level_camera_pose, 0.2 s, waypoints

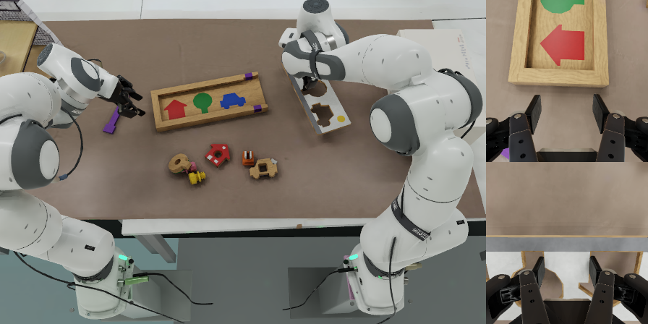R 199 1142 823, 2 100 -1, -33 2 94, 56. L -339 1122 716, 51 86 9, 24 -4 -97, 60. Camera 1200, 0 91 42, 100 0 0
R550785456502600499467502594056 L415781429551586509524496403060

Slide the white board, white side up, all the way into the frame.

R549784454503600500444502583016 L416787429552585511521500402060
